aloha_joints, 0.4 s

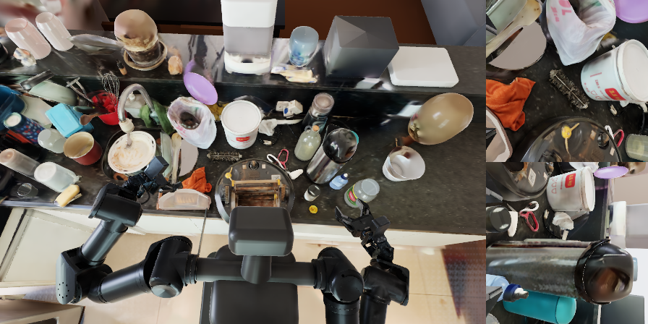R joints 60 -6 -56 -153 -38 25 42, 252 -356 206, 89 35 -29, 37 -93 1, 84. L joints 30 59 53 -152 45 76 -41, 338 324 228, 56 -38 -74, -70 -69 -17, 89. Camera -9 36 1147, 41 1 -91, 4 -100 1
[0.519, 1.024, 0.918, -2.655, 0.789, 1.330, -0.723, 0.84, 1.044, -0.105, -0.972, -2.665, -0.668, 0.432, 0.734, 0.78]

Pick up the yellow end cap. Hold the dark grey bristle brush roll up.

[0.463, 1.193, 0.810, -2.594, 0.925, 1.286, -0.590, 0.84, 1.139, -0.140, -0.892, -2.665, -0.665, 0.346, 0.644, 0.73]
